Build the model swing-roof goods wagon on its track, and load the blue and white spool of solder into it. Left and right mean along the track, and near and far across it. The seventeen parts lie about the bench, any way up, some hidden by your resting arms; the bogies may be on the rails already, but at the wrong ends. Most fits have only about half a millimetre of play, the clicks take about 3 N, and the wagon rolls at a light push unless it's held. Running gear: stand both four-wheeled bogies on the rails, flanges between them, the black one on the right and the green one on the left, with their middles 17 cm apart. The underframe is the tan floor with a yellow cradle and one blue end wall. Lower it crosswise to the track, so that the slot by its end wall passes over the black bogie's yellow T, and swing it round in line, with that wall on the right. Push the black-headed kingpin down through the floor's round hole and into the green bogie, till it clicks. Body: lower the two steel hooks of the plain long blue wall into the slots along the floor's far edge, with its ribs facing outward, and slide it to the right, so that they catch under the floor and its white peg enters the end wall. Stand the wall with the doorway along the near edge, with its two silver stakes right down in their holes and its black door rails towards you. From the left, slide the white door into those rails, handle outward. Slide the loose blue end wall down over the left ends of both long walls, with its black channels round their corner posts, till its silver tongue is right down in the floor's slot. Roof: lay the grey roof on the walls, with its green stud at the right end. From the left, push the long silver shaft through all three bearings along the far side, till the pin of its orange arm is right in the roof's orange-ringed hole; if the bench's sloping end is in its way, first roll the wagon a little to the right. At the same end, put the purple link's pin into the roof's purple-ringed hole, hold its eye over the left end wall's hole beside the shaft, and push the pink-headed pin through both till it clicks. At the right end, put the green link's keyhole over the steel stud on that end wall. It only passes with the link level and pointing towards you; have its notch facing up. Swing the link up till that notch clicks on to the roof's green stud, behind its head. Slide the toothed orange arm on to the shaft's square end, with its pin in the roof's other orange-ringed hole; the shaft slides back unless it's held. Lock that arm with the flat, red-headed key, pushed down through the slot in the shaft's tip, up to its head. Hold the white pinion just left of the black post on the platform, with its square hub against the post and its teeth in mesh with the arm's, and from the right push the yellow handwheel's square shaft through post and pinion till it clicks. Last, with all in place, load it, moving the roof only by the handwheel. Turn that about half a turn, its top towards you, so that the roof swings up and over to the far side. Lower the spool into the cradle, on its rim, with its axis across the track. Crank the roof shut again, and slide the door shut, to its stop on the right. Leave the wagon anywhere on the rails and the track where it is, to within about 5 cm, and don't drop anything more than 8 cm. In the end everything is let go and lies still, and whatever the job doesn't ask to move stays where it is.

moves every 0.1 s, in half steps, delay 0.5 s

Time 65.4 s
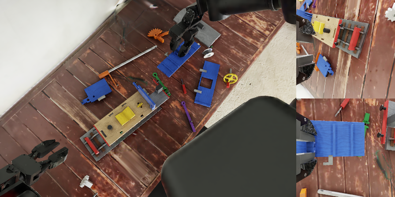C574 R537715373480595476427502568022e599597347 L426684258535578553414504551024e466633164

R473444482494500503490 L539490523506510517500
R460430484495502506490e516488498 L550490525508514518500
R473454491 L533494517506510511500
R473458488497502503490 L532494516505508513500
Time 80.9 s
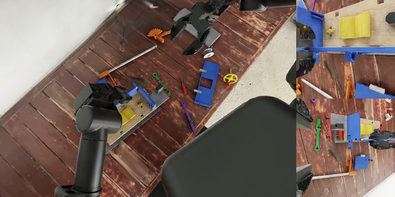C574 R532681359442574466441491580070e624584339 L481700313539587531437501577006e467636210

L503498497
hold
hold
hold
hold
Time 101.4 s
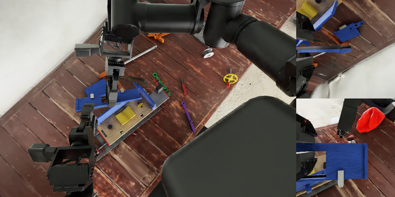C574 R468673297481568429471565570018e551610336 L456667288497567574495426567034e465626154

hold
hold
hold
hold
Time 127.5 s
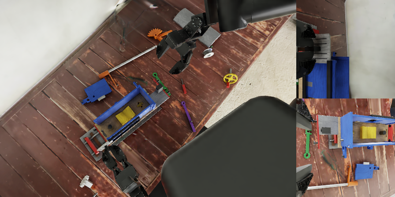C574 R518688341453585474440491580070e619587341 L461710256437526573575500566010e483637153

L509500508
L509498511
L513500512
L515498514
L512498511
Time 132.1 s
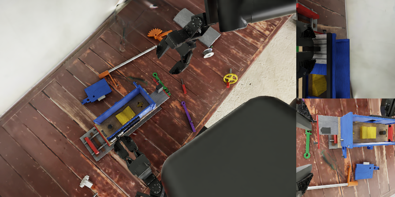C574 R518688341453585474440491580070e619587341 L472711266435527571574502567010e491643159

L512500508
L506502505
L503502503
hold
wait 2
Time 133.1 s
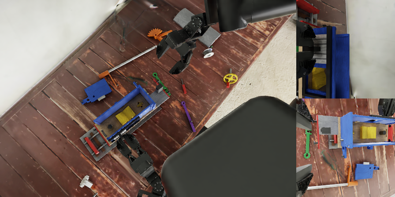C574 R518688341453585474440491580070e619587341 L475710268436527572575501566010e492644159

hold
hold
hold
L518486478
L536472459
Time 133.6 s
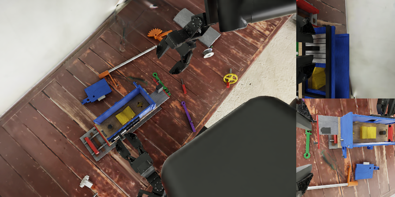C574 R518688341453585474440491580070e619587341 L476710268436527572575501566025e492644159

L534482466
L510462498491502492539
L489434523484502488539
L469414550484504485530
L457418566481504482513
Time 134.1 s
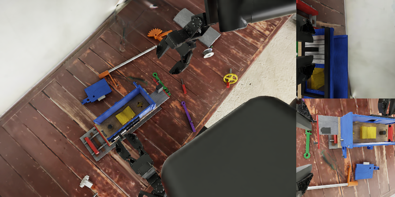C574 R518688341453585474440491580070e619587341 L478707265436526572575501566027e490642157

L450434571483504484500e458494521
L453454568485504486500e470506535
L457468561485502486500
L457476564485504486500
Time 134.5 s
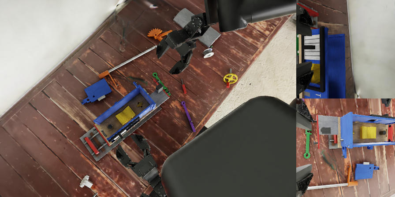C574 R518688341453585474440491580070e619587341 L478699267440540569576502565062e485638153

L455482568484504488500
L454488564484502488500
L452492565483502486500
L451498564483502486500
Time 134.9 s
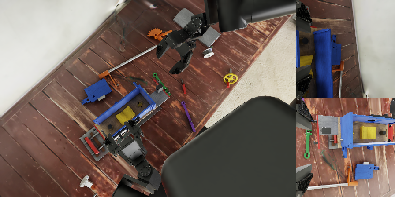C574 R518688341453585474440491580070e619587341 L470691279448557564578502562066e476637159

L452496562484502488500e484504587
L459516555486502489500e491502580
L465532552487502488500
L474532533488502492500
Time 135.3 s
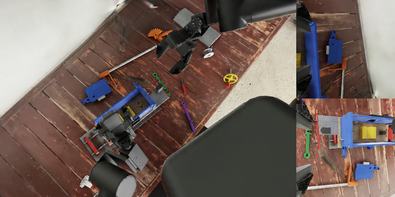C574 R518688341453585474440491580070e619587341 L463690291457571556581502559066e470639174

L477534530491500495500
L481550532491502492500
L482554527491502492500
L480550525491502495500
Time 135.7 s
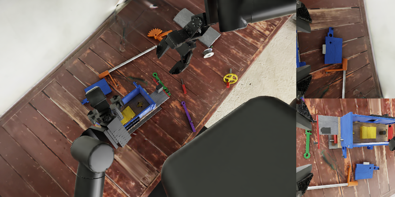C574 R518688341453585474440491580070e619587341 L456695302466581548582501557066e467639190

L485546522493502496500
L488542519493500496500
L489540517493500496500
L489536517494502497500
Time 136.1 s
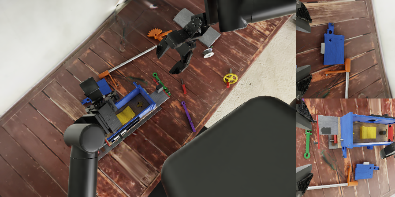C574 R518688341453585474440491580070e619587341 L451703308470585543583500556066e466637200

L491530516496502496500
L492526512
L495516509497500500500
L497514506496500499500
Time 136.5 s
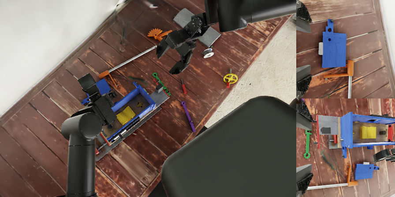C574 R518688341453585474440491580070e619587341 L449713312474588539583500556066e466635209

L497514509
L495512506
L497514506499500499500
L499512507e492484517
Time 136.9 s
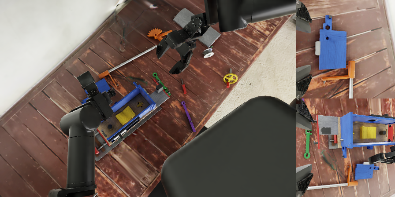C574 R518688341453585474440491580070e619587341 L447718314476590537583500555066e466633214

L496512507499502499500e491484519
L493510502
L494504500
hold
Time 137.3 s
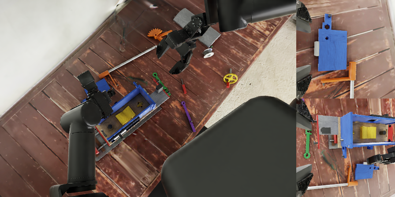C574 R518688341453585474440491580070e619587341 L447721316477591536584500555066e466632217

hold
hold
hold
L501520501
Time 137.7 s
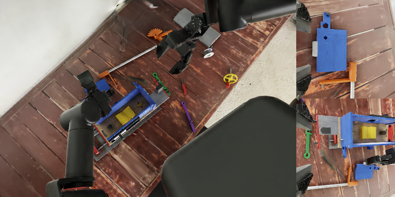C574 R518688341453585474440491580070e619587341 L446723316478591535584500554066e466630220

L500536503
L500538500
L499530501
L497518503
L497514503
L496512504
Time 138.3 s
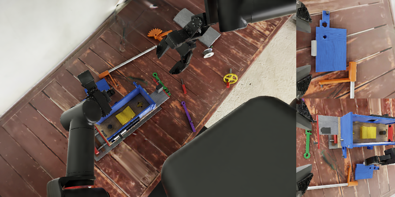C574 R518688341453585474440491580070e619587341 L446726317478591535584499554066e467630221

L496514504e502488521
L496512504e504486523
L493512504
L497512506499500499500
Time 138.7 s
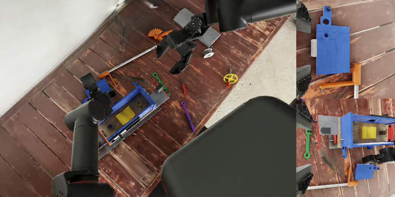C574 R518688341453585474440491580070e619587341 L446731317478591535584499554066e469630224

L499508504499500499460
L497500503500500500460
L497500500500500500460
L499500499500500500460
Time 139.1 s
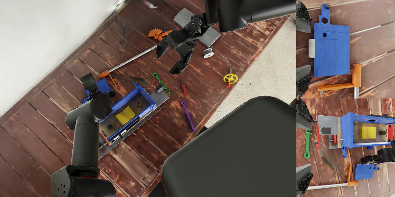C574 R518688341453585474440491580070e619587341 L445734318478591535584499554066e470628227

L499500499500500500461
L500500500500500500461
L500500500500500500461
L500470500
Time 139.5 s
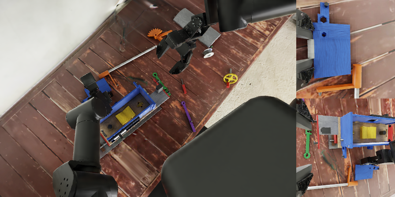C574 R518688341453585474440491580070e619587341 L445735319479591535584499554040e471628230

L500440500
L499446504
L502446504
L504436501503502497490
L504442504506502497490
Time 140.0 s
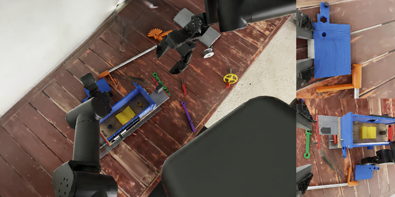C574 R518688341453585474440491580070e619587341 L445733318478592534584500554040e469627228

R473496485500496511466 L508454500510506490490
R447494472499494521466 L521458495514510483490
R438496461499494524471 L522456491514512483490
R464500477500496514486 L514474494508506488490
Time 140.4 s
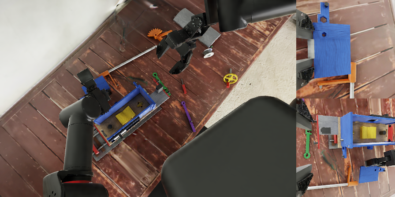C574 R518688341453585474440491580070e619587341 L446721318479592535585499553040e464627222

R464498474498496514500 L515474495508506488490
R450494469499496521500 L524466492514510483490
R444494458498494526500 L521460489515512481490
R446494458495496526500 L521458484514512480490
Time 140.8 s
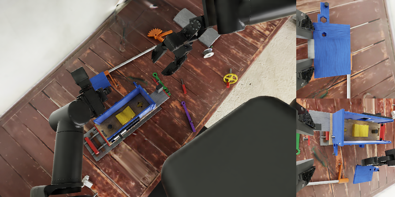C574 R510686337444578473439483578040e618589341 L449712317490590543587487547040e459627215

R445494459495498526500 L525452482515514478490
R455494463496498521500 L517458485514510483490
R456492462494500524500 L516454480514512480490
R451488459492502529500 L526444475518516473490
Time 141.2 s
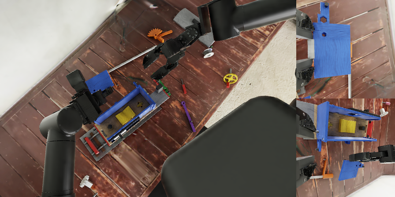C574 R500684331434569471440474576036e615594342 L453706316503586550588474540040e455625208

R471496470495500517500 L508462483511508483490
R475496474493500516500e493536487 L504460481509508484490
R464488471492504523500e488546483 L519442474516516474490
R472492474492504517500 L502458480512508484490
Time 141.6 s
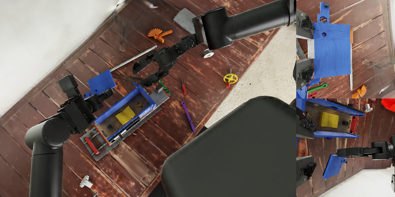C574 R489681324422555469445466576036e611600341 L459697312522579557586456527040e451623200

R478494479493504516500 L499460477511508486490
R470488477492506523500 L516442471516514474490
R481494477493502516500 L501464479509508484490
R485498481493504513500 L497468480509508484490
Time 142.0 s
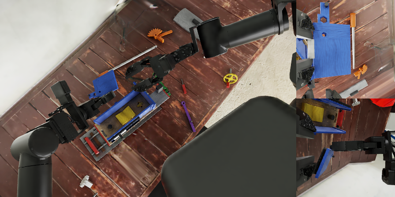C574 R481679317415540467452461579036e609607340 L463687307541567562579440514040e448621194

R477490481491508519500 L506452473513512474490
R476490470487506523500 L498452468512510473490
R480492478488508522500 L498456470513510474490
R481496482486510520500 L499460475513510474490e501502499
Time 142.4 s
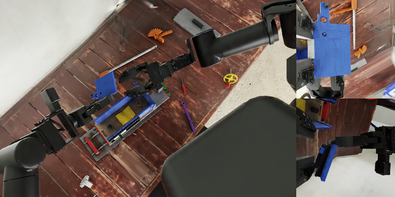C574 R477677312410528467458460581036e606614337 L464679303552557564571430504040e446618189

R482494481486512520500 L495466476512508476490e503504503
R485496483488512519500 L498468482511508474490
R488496486488510516500 L498474484511506477490
R491498495492506512500 L498484493508504486490
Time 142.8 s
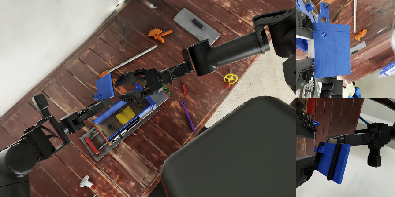C574 R472674307405511471469460587036e602622333 L466668297568538563555417490040e445616187

L498488493508504486490
R499502504 L501484493508504483490
L500486494507504484490
L500490497505502489490
